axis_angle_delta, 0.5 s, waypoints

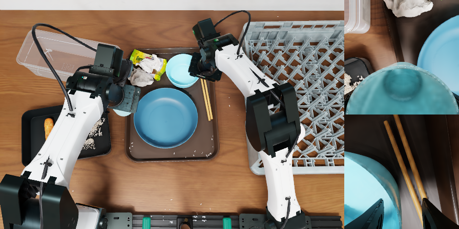R 479 -52 39, 20 14 -97, -22 -96 -19, 36. L 341 184 159, 32 -5 -95, -19 -98 -1, 73. Camera 28 34 907, 33 1 -94, 1 -100 -1

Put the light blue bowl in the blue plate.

right position: 0.1 0.1 0.1; rotation: 0.47 -0.88 0.03 0.3; gripper: 0.0
left position: 0.0 0.0 0.0; gripper: 3.3
